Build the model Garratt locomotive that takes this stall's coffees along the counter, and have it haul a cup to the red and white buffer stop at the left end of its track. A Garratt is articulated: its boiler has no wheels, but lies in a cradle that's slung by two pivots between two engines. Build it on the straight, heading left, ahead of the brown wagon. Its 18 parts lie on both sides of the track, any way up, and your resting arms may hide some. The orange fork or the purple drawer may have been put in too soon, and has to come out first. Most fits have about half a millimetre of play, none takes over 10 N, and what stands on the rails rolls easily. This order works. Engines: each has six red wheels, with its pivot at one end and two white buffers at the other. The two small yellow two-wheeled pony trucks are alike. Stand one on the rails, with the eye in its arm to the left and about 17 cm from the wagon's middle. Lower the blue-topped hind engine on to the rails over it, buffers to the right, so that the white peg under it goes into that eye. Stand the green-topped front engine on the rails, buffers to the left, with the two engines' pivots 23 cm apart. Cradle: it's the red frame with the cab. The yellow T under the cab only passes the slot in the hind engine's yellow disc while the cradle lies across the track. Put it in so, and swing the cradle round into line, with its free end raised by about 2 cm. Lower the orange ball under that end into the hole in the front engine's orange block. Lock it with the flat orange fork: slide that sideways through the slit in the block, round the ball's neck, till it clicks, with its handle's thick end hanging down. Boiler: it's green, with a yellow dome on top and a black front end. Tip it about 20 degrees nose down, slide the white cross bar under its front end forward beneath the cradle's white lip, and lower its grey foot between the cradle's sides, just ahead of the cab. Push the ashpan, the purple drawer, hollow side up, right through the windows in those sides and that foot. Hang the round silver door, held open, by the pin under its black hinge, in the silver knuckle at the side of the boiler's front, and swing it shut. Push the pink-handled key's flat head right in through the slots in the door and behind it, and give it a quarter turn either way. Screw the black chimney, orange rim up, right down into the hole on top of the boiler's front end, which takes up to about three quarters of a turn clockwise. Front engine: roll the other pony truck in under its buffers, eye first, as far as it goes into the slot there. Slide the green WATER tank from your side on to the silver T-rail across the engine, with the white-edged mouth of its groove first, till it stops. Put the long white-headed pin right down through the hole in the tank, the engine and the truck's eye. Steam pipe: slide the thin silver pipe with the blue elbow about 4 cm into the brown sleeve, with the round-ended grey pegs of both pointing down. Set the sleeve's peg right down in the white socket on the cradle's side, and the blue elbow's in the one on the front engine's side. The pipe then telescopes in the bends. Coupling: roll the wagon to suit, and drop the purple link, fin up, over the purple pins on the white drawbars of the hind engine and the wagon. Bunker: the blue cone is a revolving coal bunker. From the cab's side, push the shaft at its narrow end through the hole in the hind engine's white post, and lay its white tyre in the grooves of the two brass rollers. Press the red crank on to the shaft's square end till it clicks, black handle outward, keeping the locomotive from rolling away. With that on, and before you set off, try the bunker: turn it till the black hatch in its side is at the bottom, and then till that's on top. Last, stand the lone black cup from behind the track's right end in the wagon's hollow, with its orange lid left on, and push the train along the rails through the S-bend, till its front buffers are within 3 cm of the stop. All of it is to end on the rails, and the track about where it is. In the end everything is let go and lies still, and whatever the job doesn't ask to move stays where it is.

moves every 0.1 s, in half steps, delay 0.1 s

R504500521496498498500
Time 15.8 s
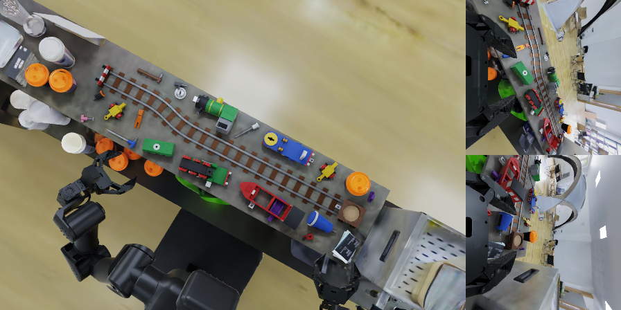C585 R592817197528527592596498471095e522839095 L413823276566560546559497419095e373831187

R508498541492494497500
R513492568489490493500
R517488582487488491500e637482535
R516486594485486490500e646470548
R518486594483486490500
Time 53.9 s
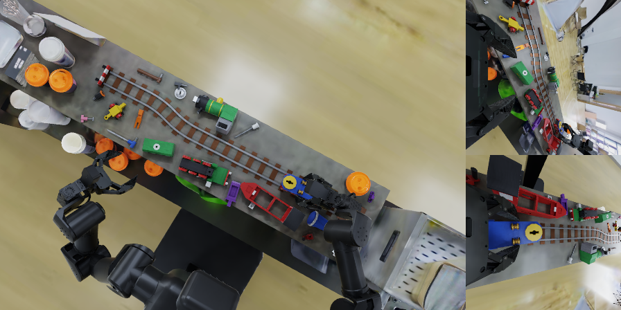C585 R561846251455587522546501589067e588788151 L413823276566560546559497419095e373831187

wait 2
R502498502508504497490
R504496504515510494490
R506498499515512492490
R506500499513510491490
R502502496507506495490
R500502496
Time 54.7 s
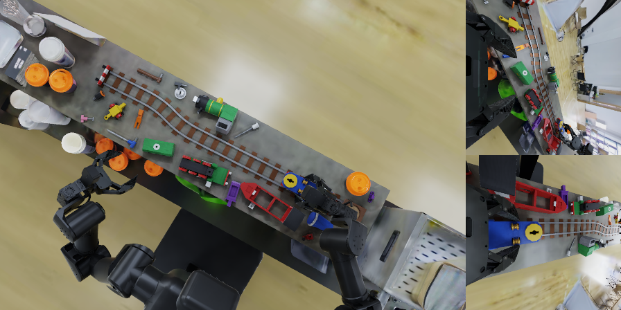C585 R562845252463586535552488585067e589788147 L413823276566560546559497419095e373831187

hold
hold
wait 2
R502508498
R504518496
R502520496
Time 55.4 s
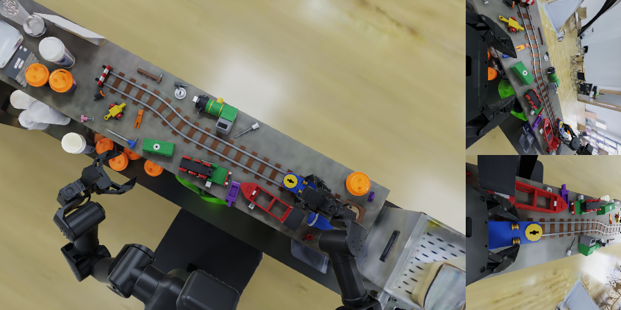C585 R562845252463586535552488584067e590789146 L413823276566560546559497419095e373831187

R502520496
R502518498
R502520498
R502516498
R500514498
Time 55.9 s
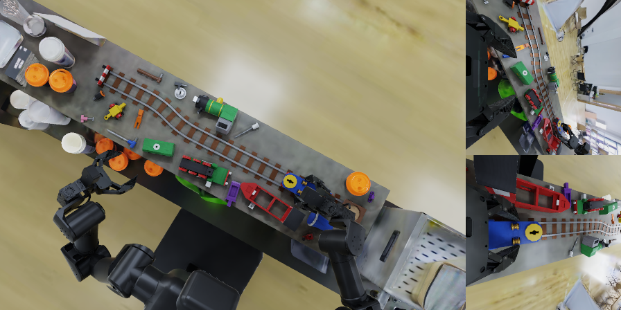C585 R562849252463586535552488584067e589790145 L413823276566560546559497419095e373831187

R500514500
R500514500
R500510498
R500506500
R500504500
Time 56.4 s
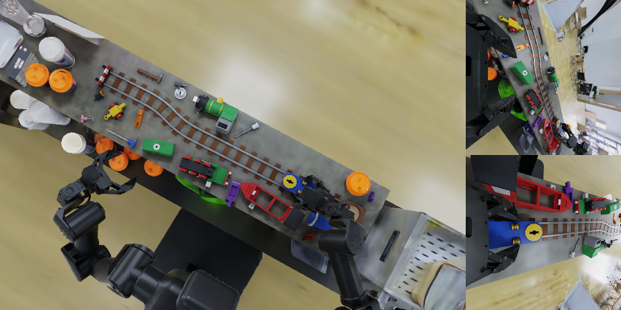C585 R562851252463586535552488584067e589791145 L413823276566560546559497419095e373831187

hold
R498504500
R498504500
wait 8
R500500498502500500514
hold
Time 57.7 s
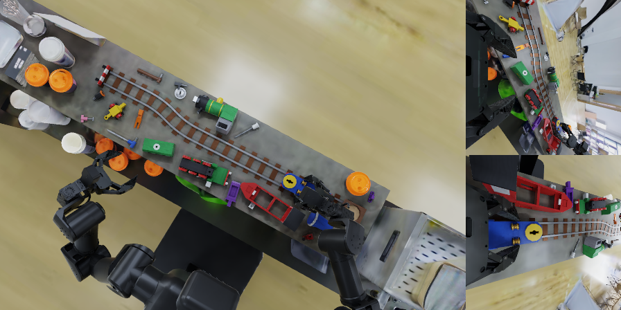C585 R562851252463586535552488584067e589791145 L413823276566560546559497419095e373831187

hold
R502500498498500502496
R502502498498500502492
R502500498500500500492
R498500498
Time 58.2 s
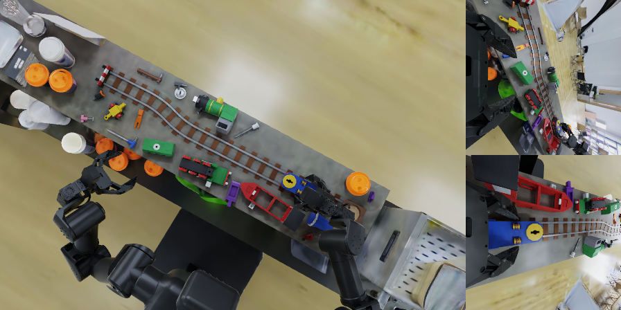C585 R563851252463586536552487584071e589791145 L413823276566560546559497419095e373831187

hold
hold
hold
R502494496
R505486494
R511474489
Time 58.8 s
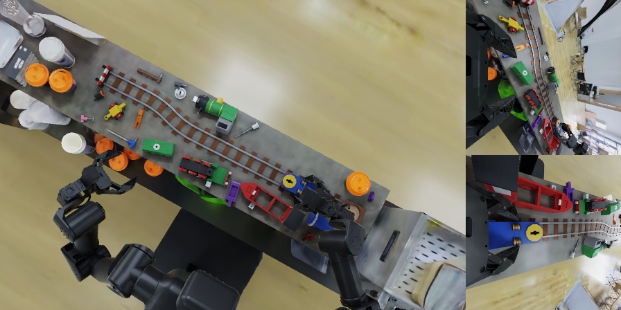C585 R563851251463586536552487585071e589791144 L413823276566560546559497419095e373831187

R515466488
R515468490
R511476493
R504486496
R502494498
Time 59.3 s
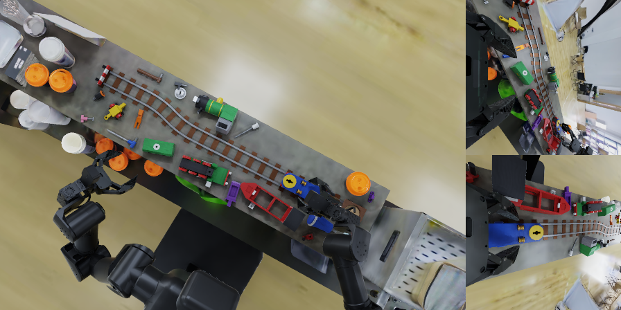C585 R565845249463586536552487584071e590788142 L413823276566560546559497419095e373831187

hold
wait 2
R500486498
R500472500
R500462502
R500462502
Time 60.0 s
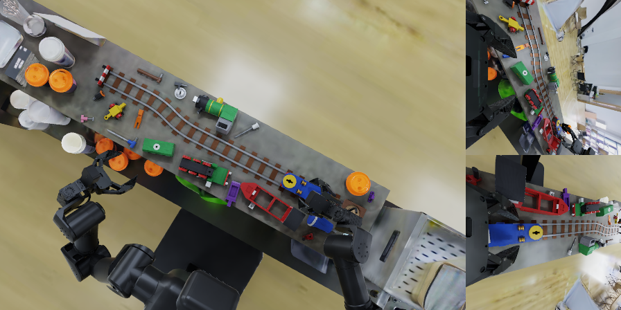C585 R565842249463586535552488584071e591787142 L413823276566560546559497419095e373831187

R500460502
R502460502
R502448502
R500438502
R504416498500502496500
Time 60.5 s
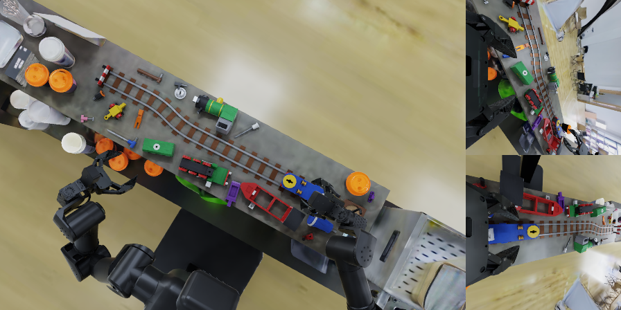C585 R566830248463586535552488584071e591782143 L413823276566560546559497419095e373831187

R507402493499504494500
R526420465496510481500
R547446439491518469500e507460475
R561476414486524462500e506464464
R562490408484526460500
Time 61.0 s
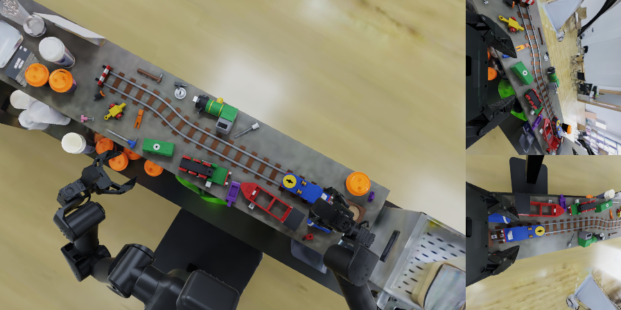C585 R573815239480592533559485579071e592773141 L413823276566560546559497419095e373831187

R557500414484524464500
R550498427487520468500
R538498446490514477500
R529496459492510483500
R516496480497504490500
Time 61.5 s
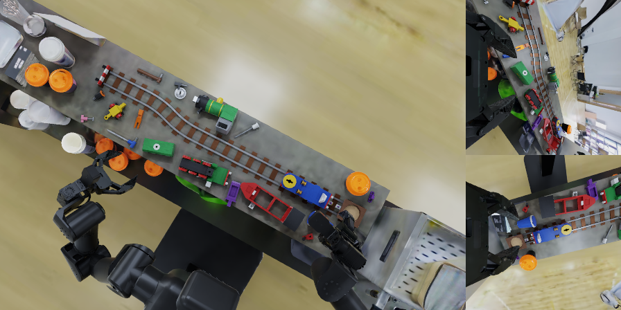C585 R585815220510597522568477570071e593765134 L413823276566560546559497419095e373831187

R505498494
hold
hold
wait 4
L509498507
L519498514500502502500
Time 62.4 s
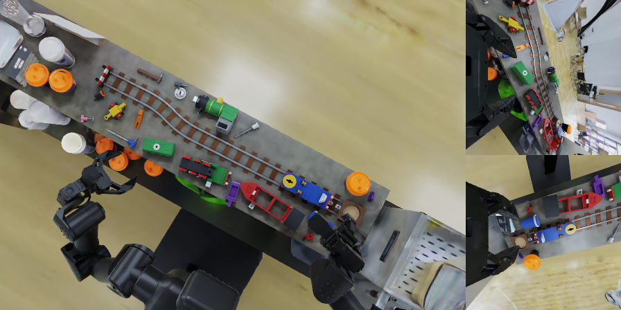C585 R586814219514597521567475570071e593763133 L414823276566560546559497419095e373831187

L524496519
L526496519502504504500e480482522
L526496519e480480522
L520496516502504504500
L522496516
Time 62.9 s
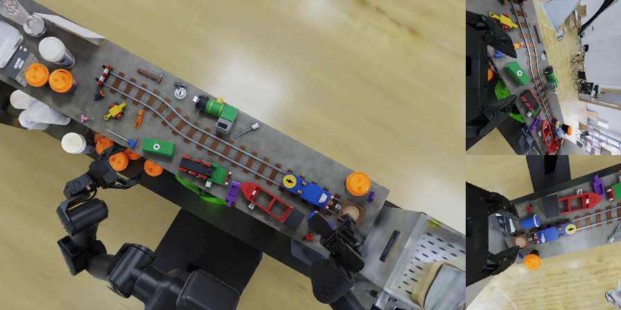C585 R586814219514597521567475570071e593763133 L419822280565561545557499418095e370828193

L524496519500502502500
L517498514
L517498514502502502500
L520498516502502502500
L524496519500504504500
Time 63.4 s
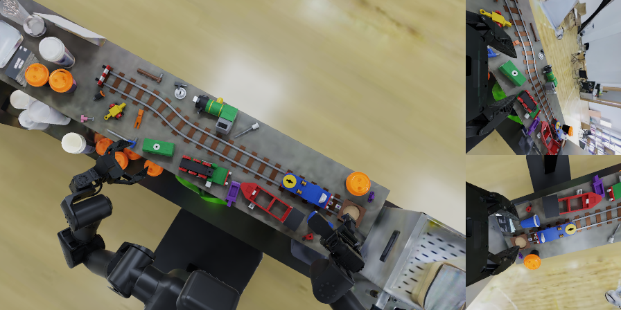C585 R587814219514597521567475570071e593763133 L424822284565562544556500417095e369826199

L524496521e492484535
L524496521502502502500
L522494518502502502500
L524496519500504502500
L524496521
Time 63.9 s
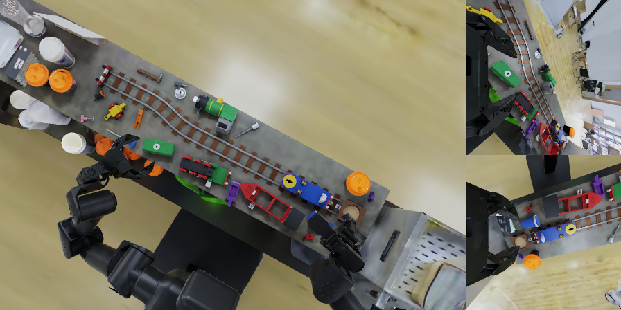C585 R587814219514597521567475570071e593763133 L430821289564564542554502416095e368824208

L515498514500502502500
L517496512
L520496516502502502500
L524496519502504502500
L524496519
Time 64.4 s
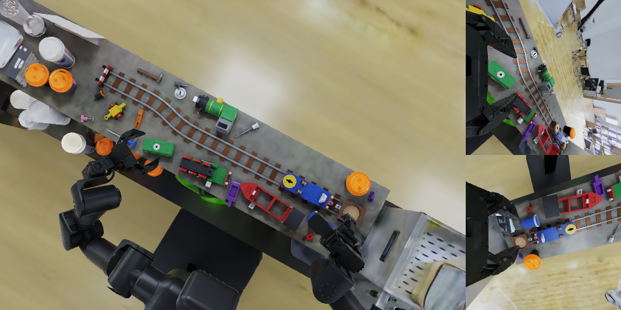C585 R587814219514597521567475570071e593763133 L435820293564565542552504415095e369821214

L524496521500502504500
L524496521
L522494520500502504500
L522494520
L512494515
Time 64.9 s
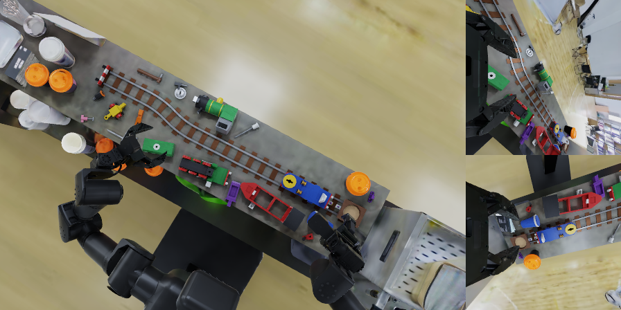C585 R587814219514597521567475570071e593763133 L441820297564566540549504413095e369818221

L510494515502500502500
L514494518
L522496518502502504500
L522494520
L522494520500502502500
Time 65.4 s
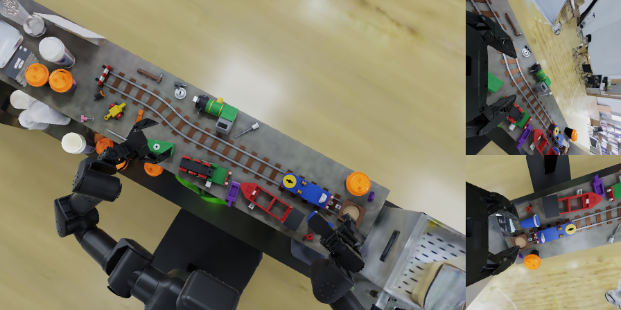C585 R587814219514597521567475570071e593763133 L445819301563567540549506413095e368812226

L522496520500504502500
L524496521
L524494521502502504500
L515494512
L515494514
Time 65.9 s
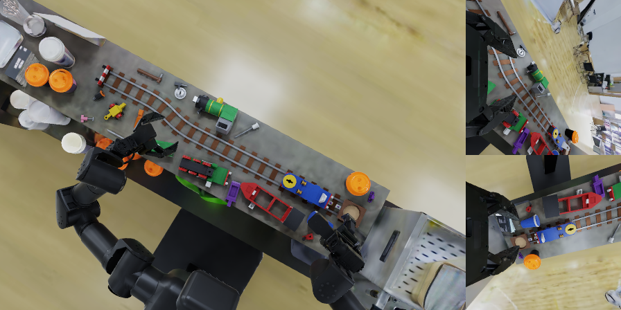C585 R587814219514597521567475570071e593763133 L451819305562569539547508412095e371808233

L518498516500502502500e498474518
L524496519e498466522
L520494524502502502500
L522494522502502502500
L522496520502502504500
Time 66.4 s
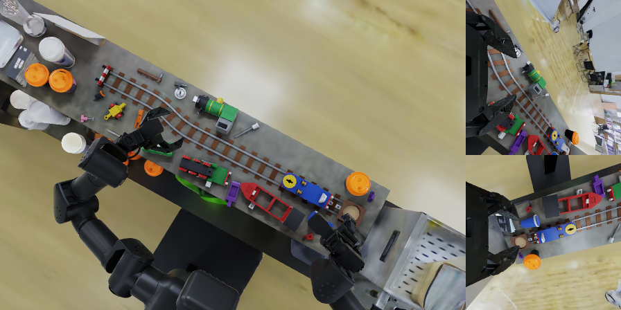C585 R587814219514597521567475570071e593763133 L456818309561569538545509411095e371803237

L522494518
L522492520500504502500e500462520
L515494514e493462511
L508496519502500504500
L518498518
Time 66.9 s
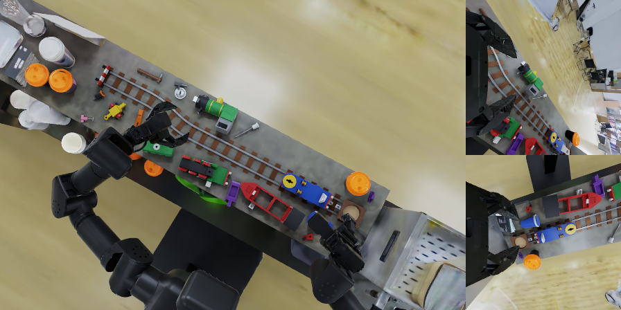C585 R587814219514597521567475570071e593763133 L461817313561571536542510410095e373796242

L524494521502502502500
L524492521e506464519
L524492519502502502500e506462517
L515492526502502504500
L522492522
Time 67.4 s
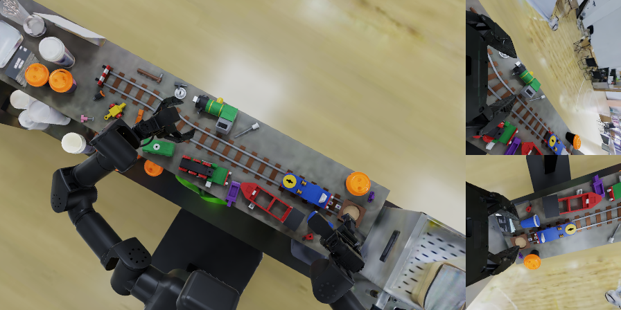C585 R587814219514597521567475570071e593763133 L467817318559572536540512409095e376791247

L526492521502502502500
L519496510
L517492512500502502500e511480513
L516490518500502502500e514476516
L515486526502502502500
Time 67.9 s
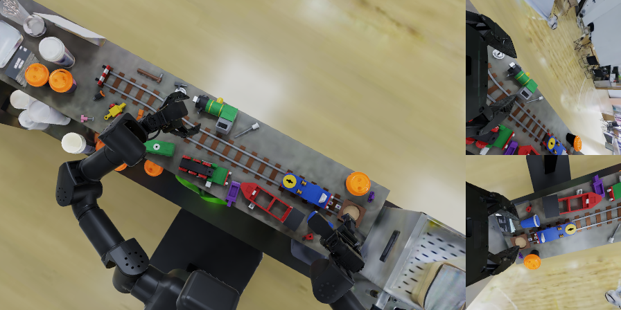C585 R587814219514597521567475570071e593763133 L471816321559573535539512409095e380789251

L518484524502504502500
L522488520
L503488506
L487492493
L473494487
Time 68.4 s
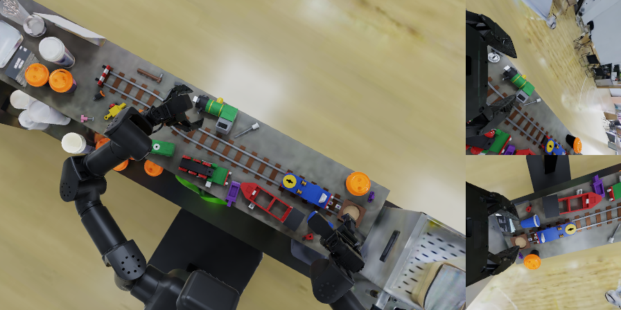C585 R587814219514597521567475570071e593763133 L473813325558574534537513408095e383785253

L471498487500498498500
L471500487e462480478
L471500487500496498500e462476476
L469500489
L471498487500498500500
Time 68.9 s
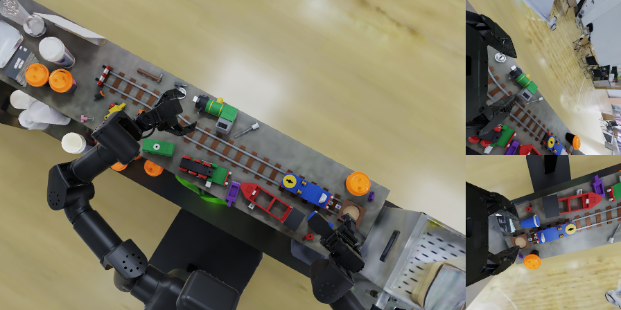C585 R587814219514597521567475570071e593763133 L467813322559573535538512409095e375782249

L481500492
L481500492500498500500
L477500488500498498500
L469500487500496498500
L469504487
